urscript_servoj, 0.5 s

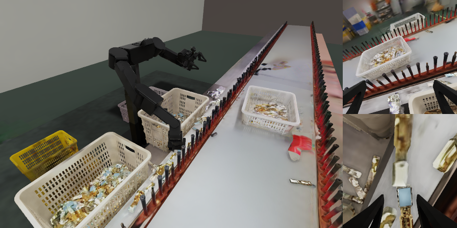R joints -70 24 98 -28 34 53 -50, 672 -318 190, -3 25 -97, 89 44 9, 50. L joints 43 -46 -44 137 13 38 -81, 535 216 555, 96 -2 -29, -12 -94 -33, 100. Torso joints 40. Base. Camera 1060 -971 980, -46 69 -56, 83 56 0
servoj([-1.2148, 0.4196, 1.7159, -0.4815, 0.5973, 0.9313, -0.8761]) # right
rq_move(129) # right
servoj([0.7511, -0.8059, -0.7622, 2.3870, 0.2209, 0.6665, -1.4118]) # left
rq_move(1) # left
set_torso([0.040])
set_base([0.000, 0.000, 0.0000])

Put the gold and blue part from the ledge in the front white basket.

servoj([-1.2148, 0.4196, 1.7159, -0.4815, 0.5973, 0.9319, -0.8745]) # right
rq_move(255) # right
rq_move(2) # left
